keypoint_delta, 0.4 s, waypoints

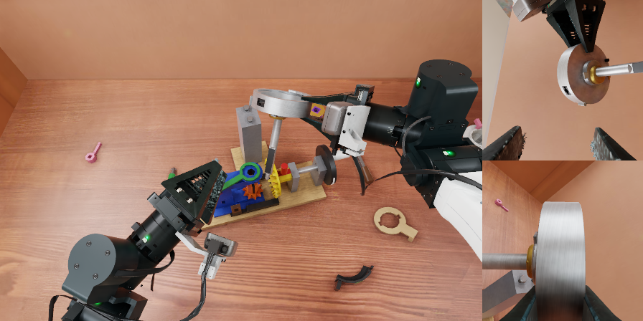R 83 425 335, -88 16 44, 18 -75 64, 26. L -63 424 215, 70 -18 69, 3 97 22, 47. Camera 754, -5 87 49, 100 6 0

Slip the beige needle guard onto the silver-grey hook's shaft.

R484509478511466536498497491 L501503501497505504500496500
